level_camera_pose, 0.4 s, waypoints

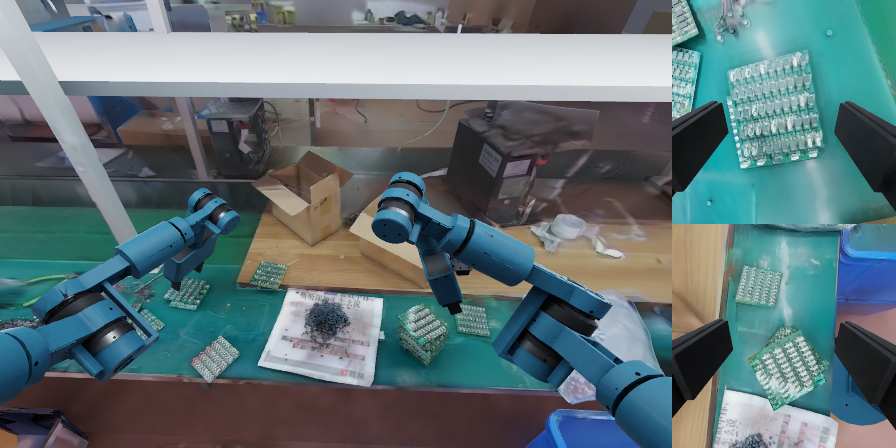R 240 551 426, 44 90 1, 1 0 -100, 72. L -415 685 586, -40 92 5, 38 12 92, 72. Base. Camera 746, 0 64 77, 100 0 0
R560638356544590501501500400072 L396671397460592505538512592072 B500500500

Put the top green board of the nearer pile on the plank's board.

R560638356543590501501500400072 L392671396453588499520512597072
